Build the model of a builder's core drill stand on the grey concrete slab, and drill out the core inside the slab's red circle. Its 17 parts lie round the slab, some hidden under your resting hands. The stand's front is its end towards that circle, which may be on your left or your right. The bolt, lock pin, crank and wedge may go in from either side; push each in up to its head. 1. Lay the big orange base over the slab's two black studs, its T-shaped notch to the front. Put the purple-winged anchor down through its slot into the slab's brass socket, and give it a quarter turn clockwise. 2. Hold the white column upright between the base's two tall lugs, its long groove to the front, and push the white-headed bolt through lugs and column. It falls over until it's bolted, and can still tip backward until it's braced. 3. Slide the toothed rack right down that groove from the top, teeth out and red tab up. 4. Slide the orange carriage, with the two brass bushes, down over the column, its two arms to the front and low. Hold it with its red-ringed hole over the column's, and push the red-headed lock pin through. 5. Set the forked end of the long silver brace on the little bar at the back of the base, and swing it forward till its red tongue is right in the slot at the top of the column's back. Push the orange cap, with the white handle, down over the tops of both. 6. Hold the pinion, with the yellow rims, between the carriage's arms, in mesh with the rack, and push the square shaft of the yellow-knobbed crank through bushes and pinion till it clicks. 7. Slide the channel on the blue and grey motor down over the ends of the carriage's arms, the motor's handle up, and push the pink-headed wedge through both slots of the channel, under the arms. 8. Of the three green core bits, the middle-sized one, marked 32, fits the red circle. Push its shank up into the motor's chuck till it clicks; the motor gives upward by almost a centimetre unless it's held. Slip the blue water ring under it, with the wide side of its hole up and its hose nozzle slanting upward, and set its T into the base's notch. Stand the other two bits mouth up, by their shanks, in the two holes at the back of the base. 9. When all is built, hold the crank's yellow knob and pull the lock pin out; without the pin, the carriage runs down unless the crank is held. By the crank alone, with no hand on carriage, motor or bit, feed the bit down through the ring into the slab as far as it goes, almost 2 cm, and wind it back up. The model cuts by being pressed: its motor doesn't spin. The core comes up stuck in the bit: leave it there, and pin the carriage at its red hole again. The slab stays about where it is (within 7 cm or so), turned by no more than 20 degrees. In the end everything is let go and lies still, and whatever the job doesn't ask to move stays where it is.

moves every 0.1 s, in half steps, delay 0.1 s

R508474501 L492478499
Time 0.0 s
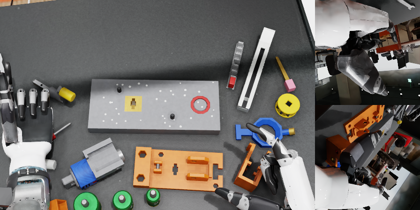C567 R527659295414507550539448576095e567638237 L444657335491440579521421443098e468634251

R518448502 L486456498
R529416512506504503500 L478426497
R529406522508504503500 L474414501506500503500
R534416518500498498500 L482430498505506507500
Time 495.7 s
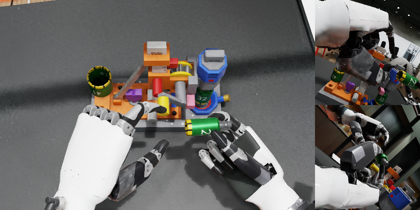C567 R522637304429435528489549586022e562640229 L503637305572536559508580441042e449633221

R491502495 L531502480514508502500
R493502495 L531502480514506502500
R495502495 L529506481510506501500
L526508485506506501500
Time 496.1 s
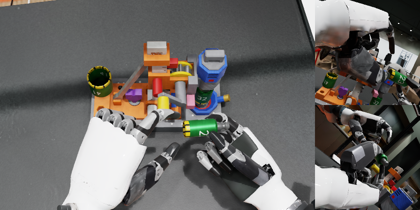C567 R521638303429435527488549586022e562640229 L506635303573532561504586450042e451634222

L526510487504506499500
L526508487504504499500
L526508485504504499500
L522508487
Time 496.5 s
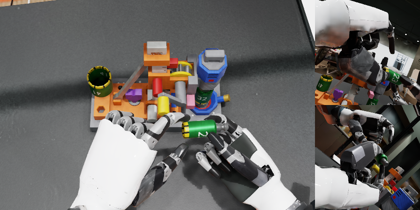C567 R521638303429435527487550586022e562640229 L509634303574530561503589454042e452635223

L515510490
L511510491
L509510493
L509508491
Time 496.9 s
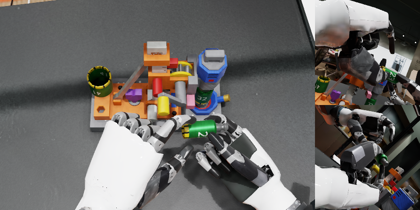C567 R521638303429435527487550586022e562640229 L510635302574529561502589455042e453636223

L509508491
L507506493
L505504495
L502502496
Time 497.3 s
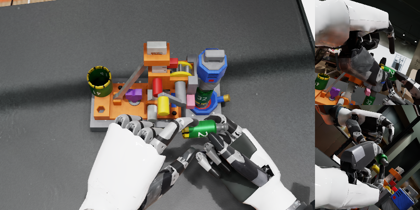C567 R521638303429435527487550586022e562640229 L511636302574530560502589454042e453636223

hold
hold
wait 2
L503506506498502500500
L506512515496504499500
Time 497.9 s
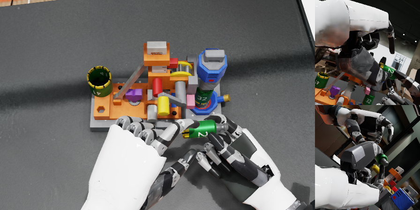C567 R521638303429435527487549586022e562640229 L511636302575530560502588453042e453636223

L510518519
L510520517
L507516511
L505514511
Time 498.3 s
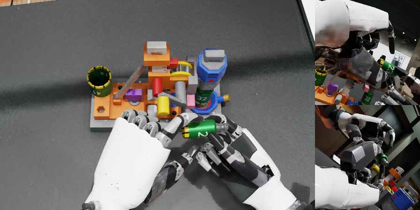C567 R521638303429435527487549586022e562640229 L513638304575530558503587451042e455637226

L507512511
L507512511
L507512509
L507512511
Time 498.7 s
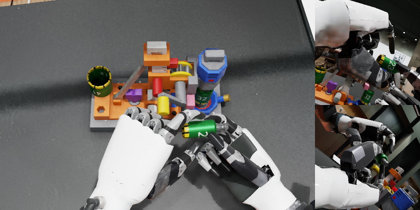C567 R521638303429435527487549586022e562640229 L514640306575530558503587451042e456638228

L507510509
L505506505
hold
L502500502502502502495
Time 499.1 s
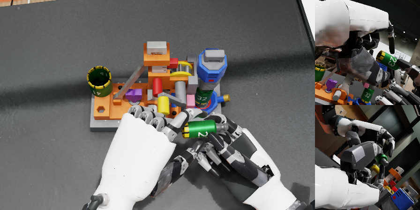C567 R521638303429435527487549586022e562640229 L515642307575531558502587451041e456638229

L500500502502502502495
hold
hold
hold
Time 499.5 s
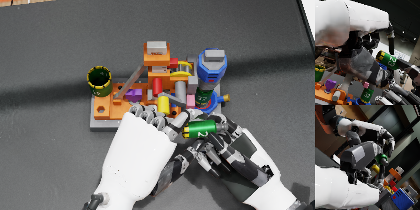C567 R521638303429435527487549586022e562640229 L515642307576531558502587452037e456638229

hold
L500500502500500500466
L500500502500500500466
L500500500500500500484
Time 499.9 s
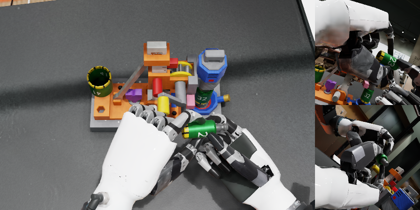C567 R521638303429435527487549586022e562640229 L515641307576531558501588452021e456638229

L500500500500500500484
L500500500500500500484
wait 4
R500500500500500500520
R500500500500500500520
R500500500500500500515
hold
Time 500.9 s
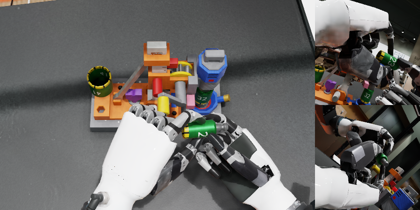C567 R521638303429435527487549586030e562640229 L515641307576531558501588452021e456638230

hold
hold
R510502499 L488488500502498498490
R518502498 L476478501502498496490
R531504498 L466462500505498493490
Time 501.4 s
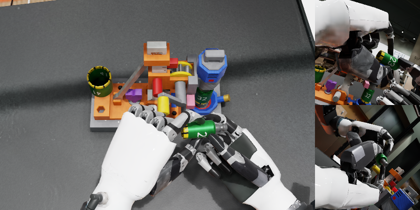C567 R521637302429434526487548586030e563639229 L514641307576531557501588452021e455637229

R540506501 L460450501507498489490
R542508499 L450442494508496487490
R544506500 L443434489510492485490
R532506500 L455446492508492487490
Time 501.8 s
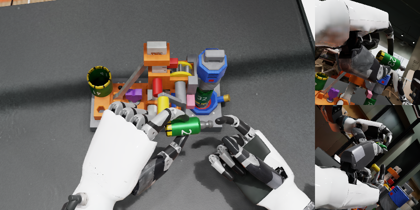C567 R528638302429435526487549586030e565638229 L506633305576524560507589455022e451634226

R520504503 L449450489509490491490
R512504503 L435456486509488495490
R510504503 L433460485508486497490
R510504503 L440476492504490513490
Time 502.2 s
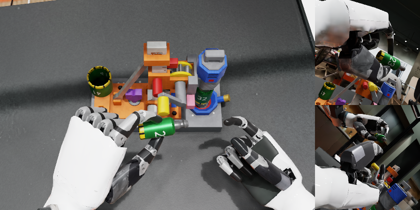C567 R529638302429434526487549586030e566638229 L498628302574522564510590457022e447631221

R506502503 L442498497500492528490
R504502502 L447516503497496540490
L457522509497500542490
L466526516497502542490
